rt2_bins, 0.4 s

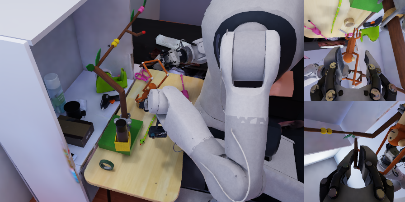R 333 -105 277, 70 71 5, -53 57 -63, 8. L 297 71 198, 41 -55 -73, 88 44 16, 47. Camera 53 802 957, 22 -69 -69, -95 -30 0

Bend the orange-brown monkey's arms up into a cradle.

0 123 125 124 85 90 146 255 128 128 128 128 128 128 158
